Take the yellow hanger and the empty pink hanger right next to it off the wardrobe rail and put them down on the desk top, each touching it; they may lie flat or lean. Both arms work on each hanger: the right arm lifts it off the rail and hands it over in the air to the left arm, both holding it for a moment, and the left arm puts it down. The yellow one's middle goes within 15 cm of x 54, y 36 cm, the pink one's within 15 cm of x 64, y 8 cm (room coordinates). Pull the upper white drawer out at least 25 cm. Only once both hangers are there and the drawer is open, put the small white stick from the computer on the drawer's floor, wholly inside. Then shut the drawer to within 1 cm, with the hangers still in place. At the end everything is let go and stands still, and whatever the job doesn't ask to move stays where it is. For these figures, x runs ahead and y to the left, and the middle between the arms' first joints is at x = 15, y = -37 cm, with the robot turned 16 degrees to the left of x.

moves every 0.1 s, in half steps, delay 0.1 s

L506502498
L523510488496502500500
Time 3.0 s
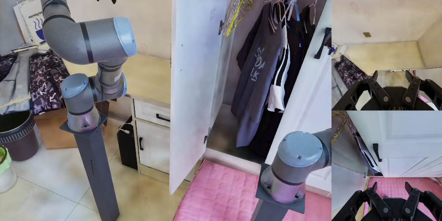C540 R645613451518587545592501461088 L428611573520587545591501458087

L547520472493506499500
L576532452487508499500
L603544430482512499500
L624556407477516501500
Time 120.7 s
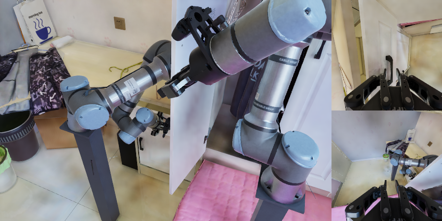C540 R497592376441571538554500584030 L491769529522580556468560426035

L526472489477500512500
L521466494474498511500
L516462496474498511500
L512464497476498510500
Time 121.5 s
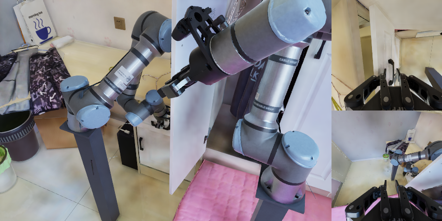C540 R497592376441571538554500584030 L495761528514591538464540416035

L502456504475500508500
L502458504477500507500
L502460510477500507500
L504462516479500506500
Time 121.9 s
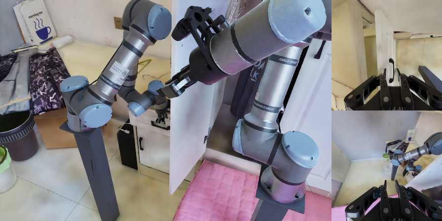C540 R497592376441571538554500584030 L495756528512595530463532413035

L505468517481500506500
L506474521485500506500
L506480521489500505500
L506484521493500503500
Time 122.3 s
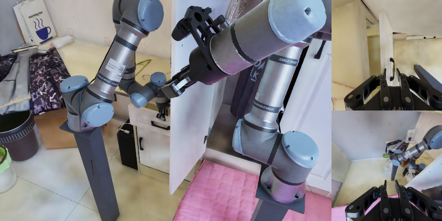C540 R497592376441571538554500584030 L496753530509597522462523410035

L506488519
L506490519
L505490517496500502500
L504492516
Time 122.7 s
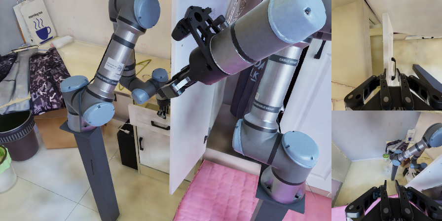C540 R497592376441571538554500584030 L496751532508598519462521410035

L505484517496500502500
L506476521494500502500
L506474521
L504478516
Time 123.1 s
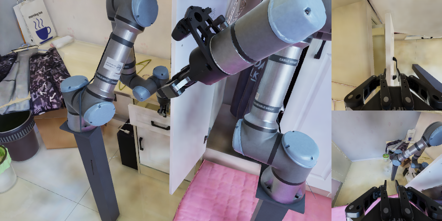C540 R497592376441571538554500584030 L497750534507598517462519410035

L503484512
L500490506
L502494504
L502496504
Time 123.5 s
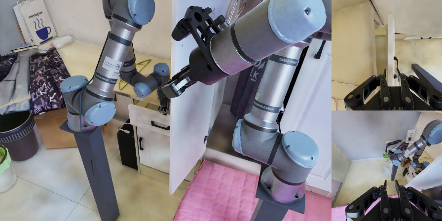C540 R497592376441571538554500584030 L497748535507598516462518409035

hold
hold
hold
hold
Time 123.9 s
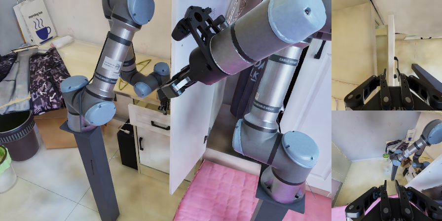C540 R497592376441571538554500584030 L497747536507598516462518409035

L501512502
L501524502
L502536504
L500544504
L500538504
L499540503
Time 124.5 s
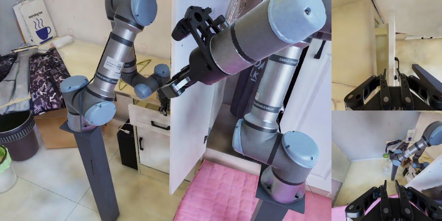C540 R497592376441571538554500584030 L498750536507598516462518409035

L497542499498500501500
L497546497
L498544496
L492534486494500502500
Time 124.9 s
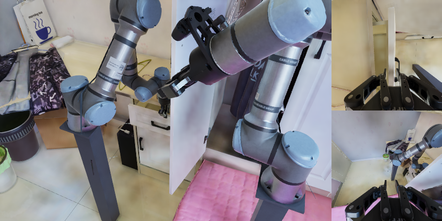C540 R497592376441571538554500584030 L497756537507598516462517409035

L488524475493500503500
L481514464491500504500
L478510457491500504500
L481506463493500503500
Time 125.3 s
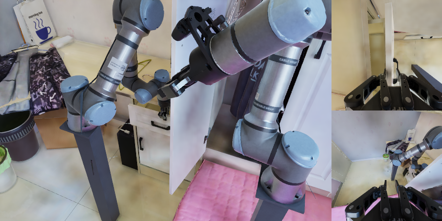C540 R497592376441571538554500584030 L496758534506599514462515409035

L479504459491500506500
L482502460491500504500
L480502456491500504500
L477502453491500504500
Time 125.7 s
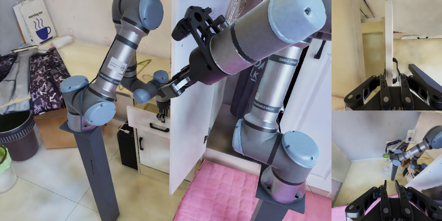C540 R497592376441571538554500584030 L494758530505599510462511408035

L480502461493500503500
L479502459493500503500
L479502459493500505500
L478502455491500506500
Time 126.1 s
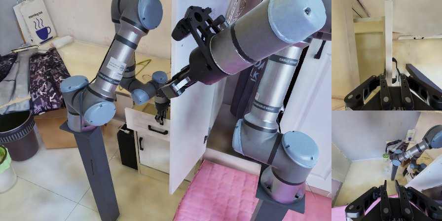C540 R497592376441571538554500584030 L492758526504600507462508408035

L477502453491500506500
L482502460493500503500
L482502460493500503500
L481502458493500503500
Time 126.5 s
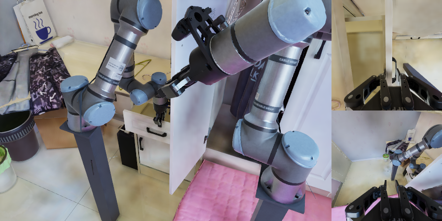C540 R497592376441571538554500584030 L490759521502600504462504408035

L478502457493500503500
L477502453493500503500
L480502461494500502500
L480500461
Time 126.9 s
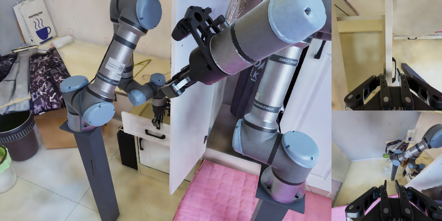C540 R497592376441571538554500584030 L488759517501600502462502408035

L479500459496500502500
L478500457
L477500453496500502500
L482500462
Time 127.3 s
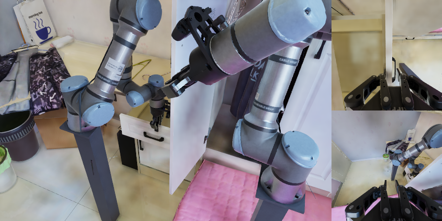C540 R497592376441571538554500584030 L485759512500600500462500408035

L482502460
L482502460
L480502456496502502500
L477502453
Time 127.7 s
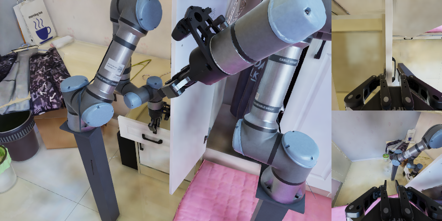C540 R497592376441571538554500584030 L484758508500600500462500408035

L480502461
L480502461
L479502459
L478502457
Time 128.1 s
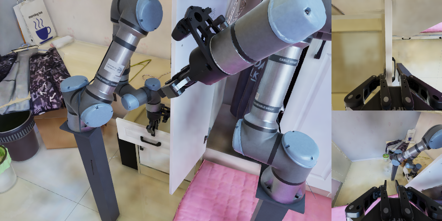C540 R497592376441571538554500584030 L481758503500600498461498408035

L477502453
L480502461
L479502459497500503500
L479502459
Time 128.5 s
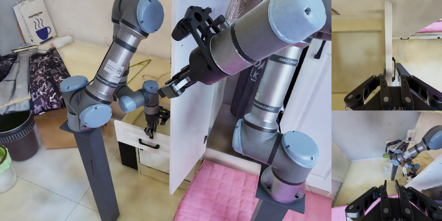C540 R497592376441571538554500584030 L479758499500600498461498408035

L478502455
L475502454
L478502461
L484502470
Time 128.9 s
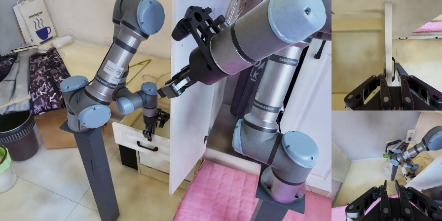C540 R497592376441571538554500584030 L477758494499600497461497408035

L488502481
L493492494
L498482505
L499480509
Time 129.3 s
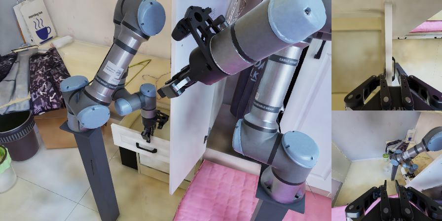C540 R497592376441571538554500584030 L476758492499600497461497408035

L500472511
L497466510
L496468506
L494464507
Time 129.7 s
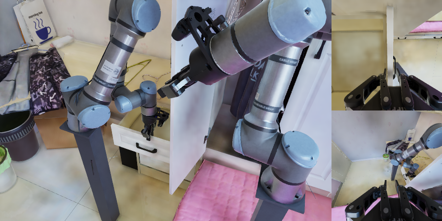C540 R497592376441571538554500584030 L476755493499600497461497408035

L495462509
L495468509
L493464509
L492464512
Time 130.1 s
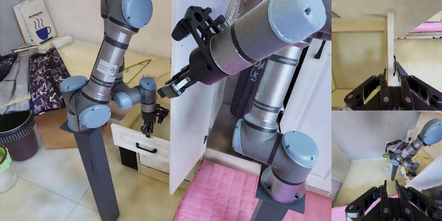C540 R497592376441571538554500584030 L476751494499600497461497408035

L493468509
L494476507
L495486504
L496492502
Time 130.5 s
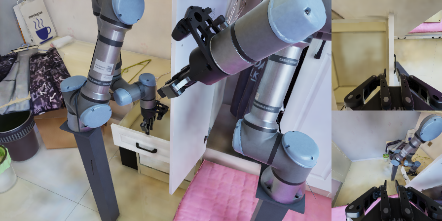C540 R497592376441571538554500584030 L475747496499600497461497408035

L496498502
L497500499
hold
hold
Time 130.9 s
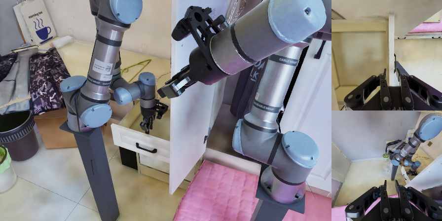C540 R497592376441571538554500584030 L475746496498600497461497408035

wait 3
L495498509
L485496532502502504500
L465490568505506507500
L440482608510510513500
L411472642512514519500
L379464664511518526500
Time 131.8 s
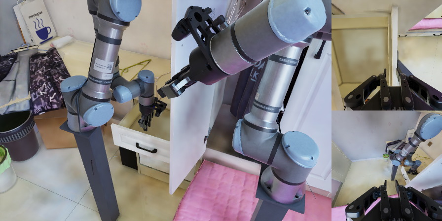C540 R497592376441571538554500584030 L471745503496600499459497409035

L349458671508520531500
L323452665504520535500
L308450649498520538500
L304448625493520537500
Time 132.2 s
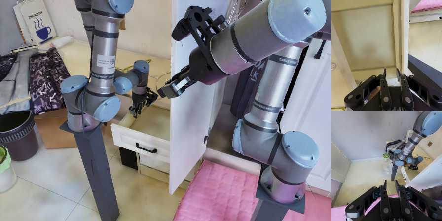C540 R497592376441571538554500584030 L455741523484599504452496412035

L315450597490518534500
L338456570488514529500
L376466546489510522500
L418476527493506514500
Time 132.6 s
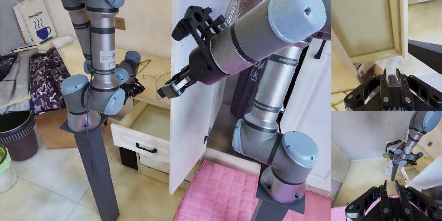C540 R497592376441571538554500584030 L433735536470595503447486416035

L452486515494504507500
L475492508
L489496505
L494498502
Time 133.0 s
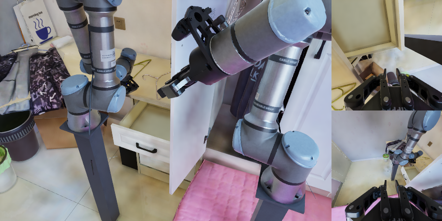C540 R497592376441571538554500584030 L425733538466594500446481418035

hold
L498502505
L497512510497496497500
L495530519493492494500
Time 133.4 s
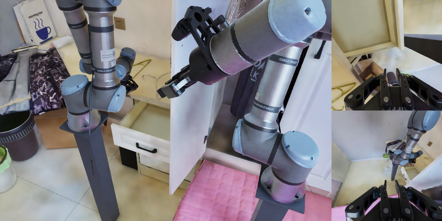C540 R497592376441571538554500584030 L425733539466594500446481418035

L492552529488486487500
L485576538484482483500
L480600547481476475500
L472624553479472470500
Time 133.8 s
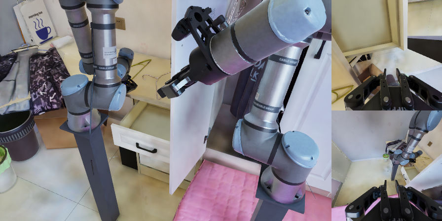C540 R497592376441571538554500584030 L424738542470595495449479416035

L463648554477466464500
L456668550479462459500
L451686544479458454500
L449700534484456450500
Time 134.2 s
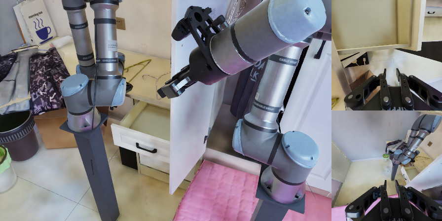C540 R497592376441571538554500584030 L419757549488597481459478412035

L450710520488454449500
L455714505493452447500
L465714493500452446500
L475706482504450446500
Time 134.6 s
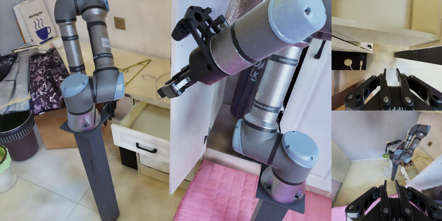C540 R497592376441571538554500584030 L413779552510597476470480407035

L489694472508452449500
L504678466511454452500
L514658466513456458500
L524636469515460464500
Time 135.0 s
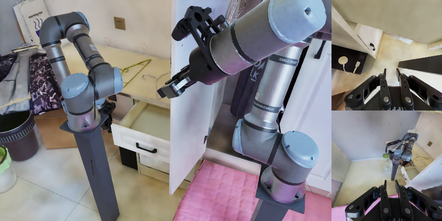C540 R497592376441571538554500584030 L410803549534592483486487402035

L530610473514464471500
L530586477512470476500
L526560483508478484500
L519538488506486489500
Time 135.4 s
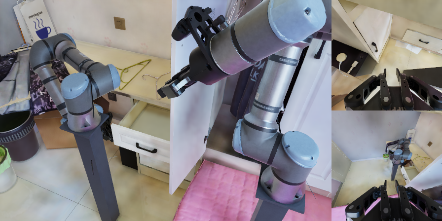C540 R497592376441571538554500584030 L413817546548587494500494400035

L512522493504492494500
L507512497
L506506498
L504504498
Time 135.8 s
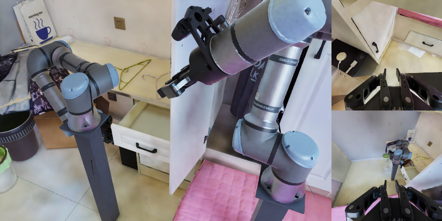C540 R497592376441571538554500584030 L414820545551586498504496400035

L504502498
hold
hold
hold
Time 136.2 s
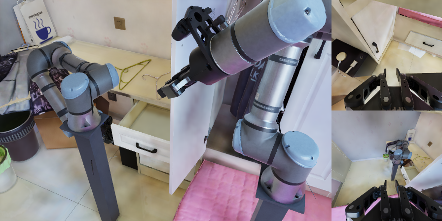C540 R497592376441571538554500584030 L415821545552586499505496400035

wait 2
L496510510502504504500
L483536539506514510500
L473570587515526520500
L470598644525540531500
L483612703535550538500
L510608748544558540500
